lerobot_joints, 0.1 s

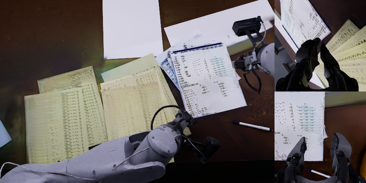R joints -34 -43 51 -83 -33 10 82, 537 -334 92, 34 7 -94, 20 -98 0, 50. L joints 42 -82 -17 -99 101 -45 -51, 373 -147 55, 45 -49 -74, -57 48 -67, 0. Camera 246 11 834, 27 -1 -96, -4 -100 0
{"right_j1.pos": -33.8, "right_j2.pos": -42.7, "right_j3.pos": 50.8, "right_j4.pos": -82.9, "right_j5.pos": -33.3, "right_j6.pos": 9.6, "right_j7.pos": 81.5, "right_grip.pos": 41, "left_j1.pos": 41.5, "left_j2.pos": -81.7, "left_j3.pos": -16.9, "left_j4.pos": -98.8, "left_j5.pos": 101.3, "left_j6.pos": -44.5, "left_j7.pos": -51.0, "left_grip.pos": 0}

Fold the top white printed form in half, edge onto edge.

{"right_j1.pos": -33.7, "right_j2.pos": -42.6, "right_j3.pos": 50.7, "right_j4.pos": -82.9, "right_j5.pos": -33.3, "right_j6.pos": 9.7, "right_j7.pos": 81.4, "right_grip.pos": 39, "left_j1.pos": 41.5, "left_j2.pos": -81.7, "left_j3.pos": -16.9, "left_j4.pos": -98.8, "left_j5.pos": 101.3, "left_j6.pos": -44.6, "left_j7.pos": -50.9, "left_grip.pos": 0}
